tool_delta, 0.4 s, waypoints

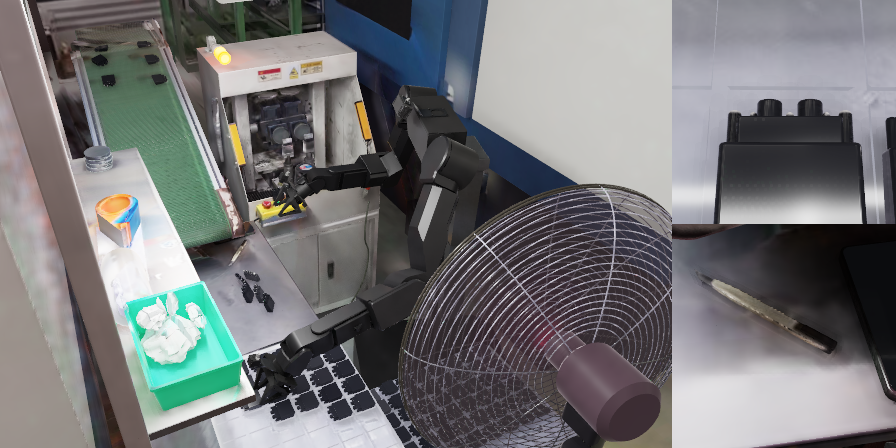R -201 1136 1757, -78 57 -25, -31 0 95, 69. L -192 1209 999, -61 74 -27, -42 -1 91, 47. Camera 1235, 0 56 83, 100 0 0

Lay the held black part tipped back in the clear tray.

R500500500501500500501 L499500500500500500512
